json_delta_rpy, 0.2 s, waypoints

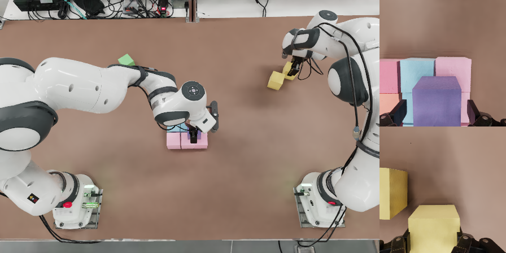R 597 -503 41, -1 0 -100, 95 -31 0, 56. L 245 12 99, 0 0 -100, -100 0 0, 86. Camera -93 18 1039, 35 1 -94, -1 -100 -1

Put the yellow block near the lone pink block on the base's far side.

{"right": {"rotation": {"roll": -0.1, "pitch": 0.0, "yaw": 0.0}, "grip": 0.18}, "left": {"position": {"x": 0.1, "y": 0.0, "z": 0.3}, "grip": 0.99}}
